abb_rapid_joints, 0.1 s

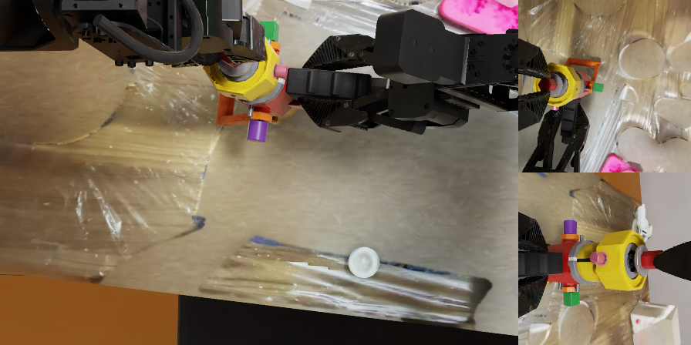R joints -64 -43 132 -81 -50 -32 10, 302 -45 70, 7 86 -51, 99 -10 -2, 26. L joints -84 27 -107 -116 163 -5 76, 305 0 205, -1 1 -100, 4 -100 -1, 16. Camera 146 -210 901, 8 25 -96, 2 -97 -25
T_ROB_R: MoveAbsJ [-64.1,-42.7,132.2,-81.5,-49.5,-32.4,10.4], vmax, fine, tool0;
T_ROB_R: g_MoveTo 26.0;
T_ROB_L: MoveAbsJ [-84.3,27.5,-106.6,-116.1,163.4,-4.7,76.3], vmax, fine, tool0;
T_ROB_L: g_MoveTo 15.6;

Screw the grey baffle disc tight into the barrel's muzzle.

T_ROB_R: g_MoveTo 0.0;
T_ROB_L: MoveAbsJ [-89.8,22.6,-109.5,-105.3,157.8,31.7,68.5], vmax, fine, tool0;
T_ROB_L: g_MoveTo 0.0;
